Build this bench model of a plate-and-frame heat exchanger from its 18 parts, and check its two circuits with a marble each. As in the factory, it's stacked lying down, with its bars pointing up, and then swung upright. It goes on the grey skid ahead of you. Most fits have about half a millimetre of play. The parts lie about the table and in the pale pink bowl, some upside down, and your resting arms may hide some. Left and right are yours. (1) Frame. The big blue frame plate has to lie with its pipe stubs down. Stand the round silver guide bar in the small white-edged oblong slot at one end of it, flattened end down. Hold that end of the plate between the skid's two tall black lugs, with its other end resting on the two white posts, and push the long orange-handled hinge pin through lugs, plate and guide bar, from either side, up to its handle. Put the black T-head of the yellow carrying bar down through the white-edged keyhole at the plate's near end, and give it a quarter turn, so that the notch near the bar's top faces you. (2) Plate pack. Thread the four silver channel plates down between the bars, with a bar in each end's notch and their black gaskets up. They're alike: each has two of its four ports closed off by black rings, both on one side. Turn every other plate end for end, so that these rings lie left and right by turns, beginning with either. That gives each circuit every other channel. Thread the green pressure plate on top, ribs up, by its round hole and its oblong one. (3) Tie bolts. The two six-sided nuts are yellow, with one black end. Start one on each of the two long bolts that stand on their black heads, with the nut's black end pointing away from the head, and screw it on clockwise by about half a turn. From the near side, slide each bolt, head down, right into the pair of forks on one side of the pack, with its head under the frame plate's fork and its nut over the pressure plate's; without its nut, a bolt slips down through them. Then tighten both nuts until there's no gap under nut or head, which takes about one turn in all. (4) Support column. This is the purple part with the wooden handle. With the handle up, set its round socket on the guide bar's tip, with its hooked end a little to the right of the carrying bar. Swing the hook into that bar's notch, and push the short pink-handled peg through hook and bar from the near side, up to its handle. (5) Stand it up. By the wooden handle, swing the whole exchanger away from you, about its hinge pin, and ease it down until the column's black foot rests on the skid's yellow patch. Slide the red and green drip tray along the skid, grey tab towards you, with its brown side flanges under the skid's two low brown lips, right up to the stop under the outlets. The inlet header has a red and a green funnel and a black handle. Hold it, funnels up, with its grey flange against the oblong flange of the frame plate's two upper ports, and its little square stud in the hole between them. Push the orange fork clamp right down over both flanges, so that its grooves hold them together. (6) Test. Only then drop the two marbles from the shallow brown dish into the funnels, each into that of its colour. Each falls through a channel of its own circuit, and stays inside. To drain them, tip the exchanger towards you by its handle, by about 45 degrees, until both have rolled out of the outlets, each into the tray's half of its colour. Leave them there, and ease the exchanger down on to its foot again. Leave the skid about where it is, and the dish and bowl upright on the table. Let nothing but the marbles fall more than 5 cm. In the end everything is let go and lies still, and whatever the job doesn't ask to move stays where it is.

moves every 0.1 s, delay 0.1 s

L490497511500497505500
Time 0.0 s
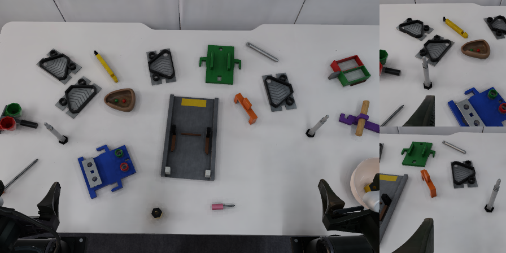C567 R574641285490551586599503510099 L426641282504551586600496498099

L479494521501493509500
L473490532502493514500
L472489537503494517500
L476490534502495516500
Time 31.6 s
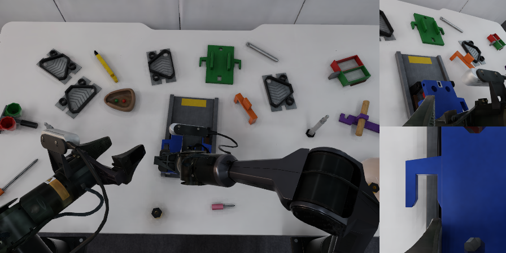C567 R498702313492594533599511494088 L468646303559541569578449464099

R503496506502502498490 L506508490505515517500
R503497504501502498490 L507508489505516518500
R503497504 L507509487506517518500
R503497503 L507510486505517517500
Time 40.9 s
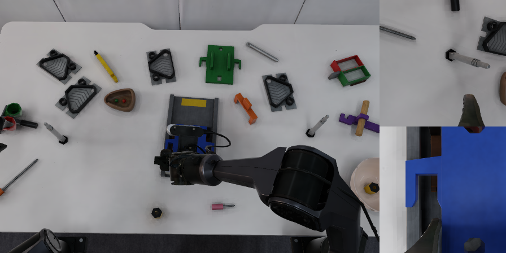C567 R500707314504594534600499493088 L398657312501591541525460588043

L469514488493479488500
L470515487494480488500
L471517485494480488500
L472517484494480487500
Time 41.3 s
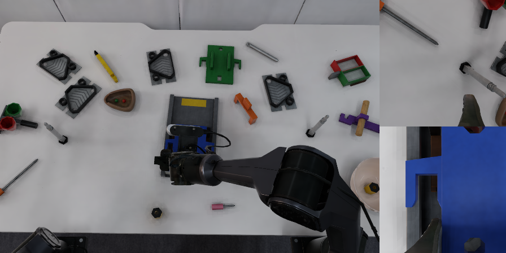C567 R500707314504594534600499493088 L387662308504594535498465594043

L473518483494480487500
L474519482495480486500
L475521481495480486500
L476522479496480486500
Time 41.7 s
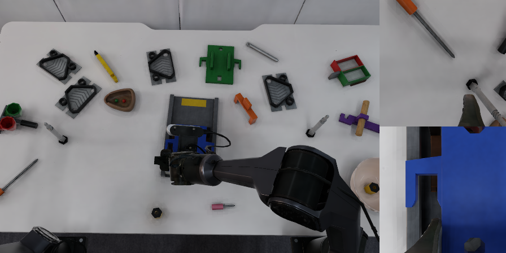C567 R500707314504594534600499493088 L377668302510595531471473592043

L477524478496481486500
L479525477497481486500
L481527477497481485500
L483529476497481485500
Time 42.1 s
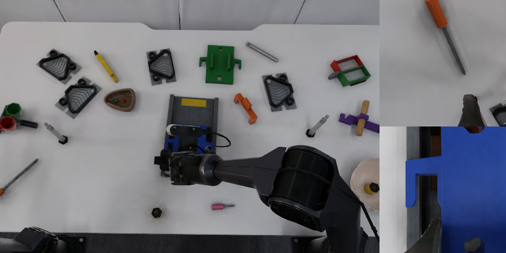C567 R500707314504594534600499493088 L369677294518594530448483584043

L485531476498482485500
L488533477498482485500
L493524484499487490500
L496523488499490492500
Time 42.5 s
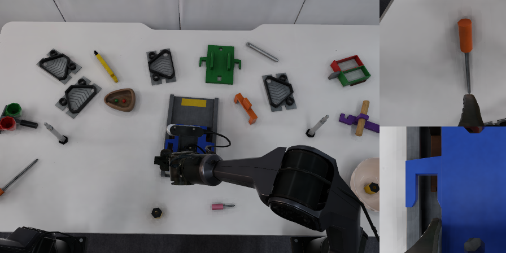C567 R500707314504594534600499493088 L365687286528590533431495572043

L498523490500492493500
L499524491500492493500
L500520492499494495500
L502517497499497497500
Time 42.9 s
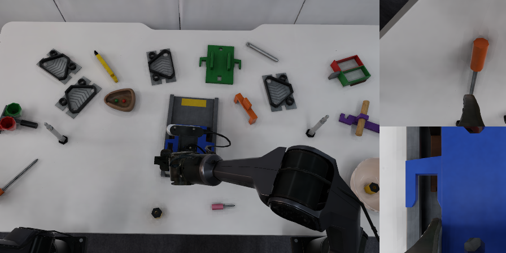C567 R500707314504594534600499493088 L364694284531588535424501565043

L505514500
L506512502
L507511503
L507511503
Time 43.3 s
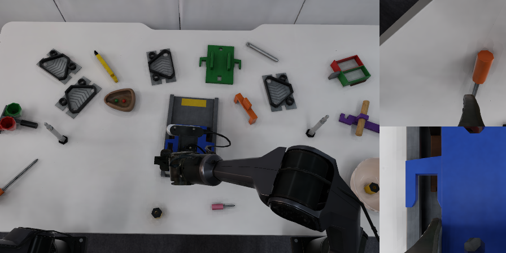C567 R500707314504594534600499493088 L364697283531588535423502564043

L508511504
L509510504
L508508503
L507505502
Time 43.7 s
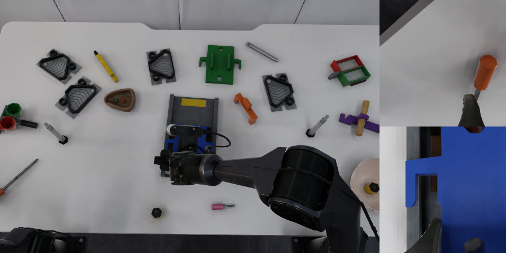C567 R500707314504594534600499493088 L365700284531588535423502564043

L506503501
L506502501
L506502501
L506502501
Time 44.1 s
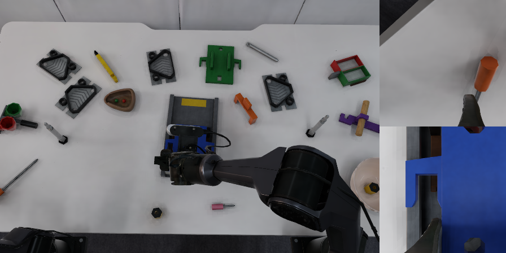C567 R500707314504594534600499493088 L365700284531588535423502564043

L504502501
L502501500
hold
hold
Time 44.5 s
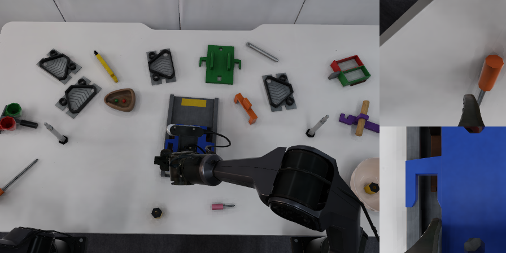C567 R500707314504594534600499493088 L366701285532588535424502564043

L504510504
L506518507
L506518507
L505516506500499499500
L504514505
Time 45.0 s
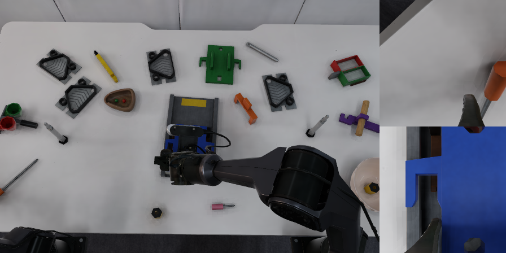C567 R500707314504594534600499493088 L368706287532588535424503564043

L504513505
L503510504
L502508503
L502507503
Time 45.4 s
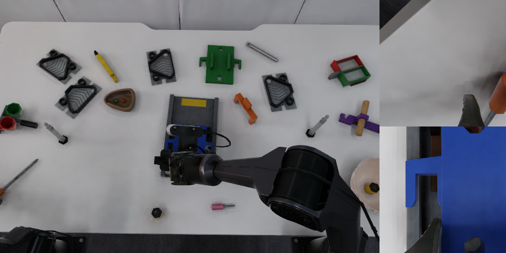C567 R500707314504594534600499493088 L369710288532588535423503564043

L502508503
L503508503
L503508503
L502505502
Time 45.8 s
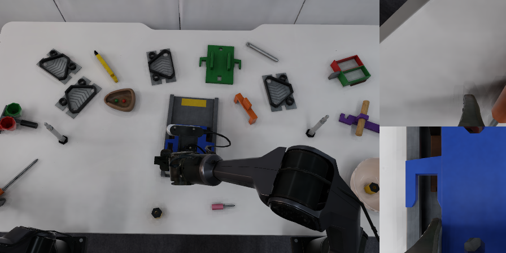C567 R500707314504594534600499493088 L370712289532588535423503564043

L501503502
L500502501
hold
hold
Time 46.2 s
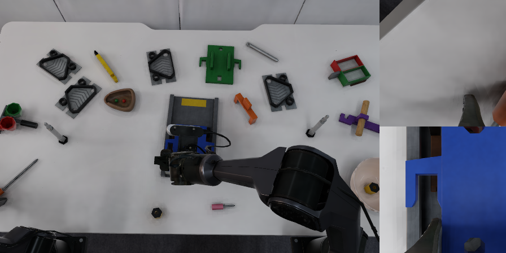C567 R500707314504594534600499493088 L370712289532588535423503564043

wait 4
L500501500500500500460
L500501500500500500460
L501501499500500500472
L501501498500501500486
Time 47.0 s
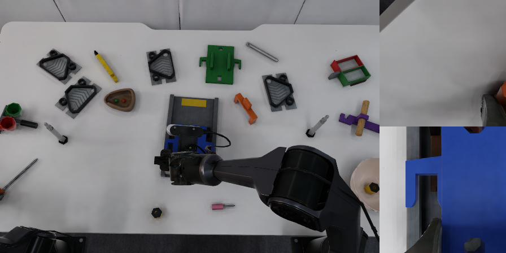C567 R500707314504594534600499493088 L370712290532588536423502564016

L501501498500501500486
L501501498500500500486
L501501498
L501501498
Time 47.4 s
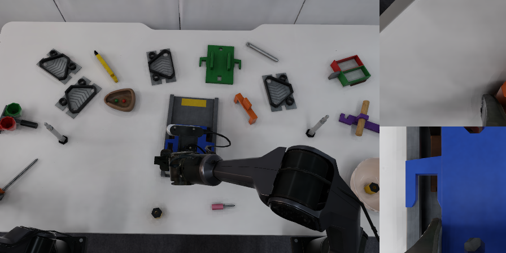C567 R500707314504594534600499493088 L370712290532588536423502564016

L501501498
hold
L501488499
L500476499
L503463503500502501490
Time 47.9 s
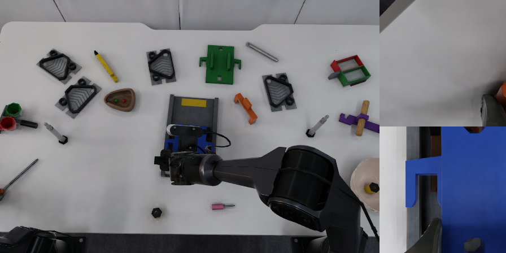C567 R500707314504594534600499493088 L371712289532588535423503564016

L504452509501504502490
L515447522503510504490
L526444532504515506490
L537447539505519507490
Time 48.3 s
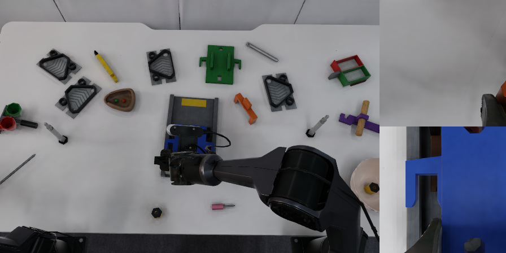C567 R500707314504594534600499493088 L374698294530589534429498570016

L545451541505521507490
L544461536504520506490
L541469530504517504490
L537474525504515503490
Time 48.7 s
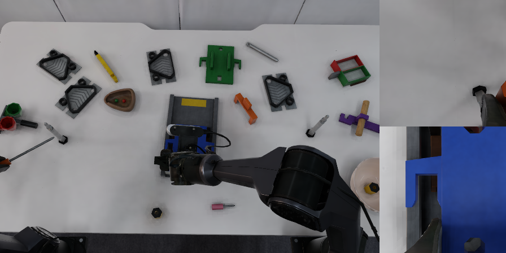C567 R500707314504594534600499493088 L387686307531590531447490584016

L527479517503511502490
L528480516504511502490
L532480518504513501490
L538479521504515501490
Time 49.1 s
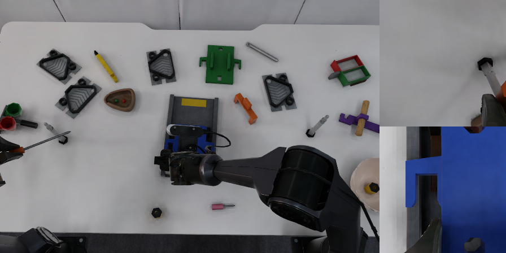C567 R500707314504594534600499493088 L396683312532590529459486590016

L530482516504511501490
L530482517504510501490
L533482519505511501490
L539482523506513500490
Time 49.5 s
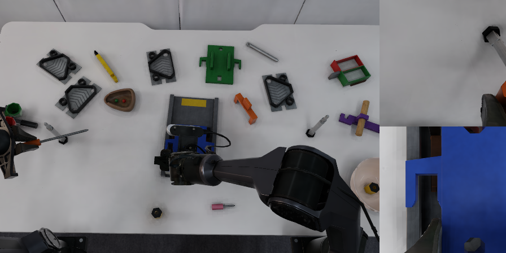C567 R500707314504594534600499493088 L407681317536590524473485595016

L528483519506510500490
L528484520505509500490
L531486521505510499490
L538487523504512499490
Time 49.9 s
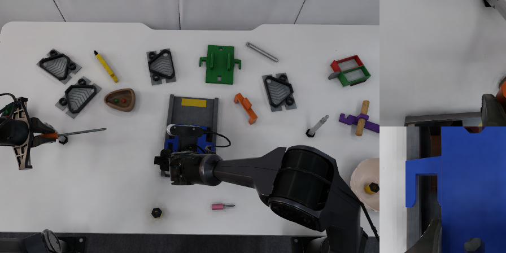C567 R500707314504594534600499493088 L417679321540589522485483597016

L530489519504509499490
L531493518502508498490
L533497519501508497490
L539500522501509496490
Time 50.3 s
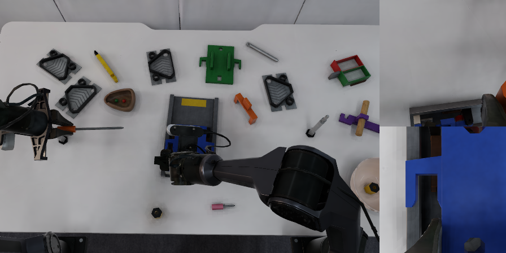C567 R500707314504594534600499493088 L428680326543589516497483599016

L530497518501507497490
L529502518500505497490
L530507519499505497490
L535512520497506496490
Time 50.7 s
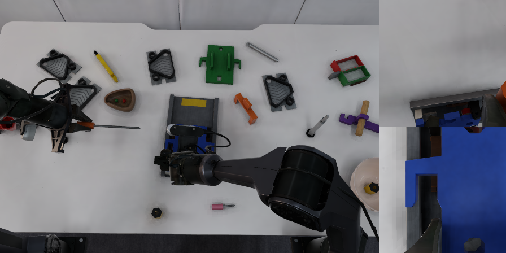C567 R500707314504594534600499493088 L438684330547588510505486599016

L527506517499504497490
L523511516497502497490
L521517517496501497490
L521521518495500497490
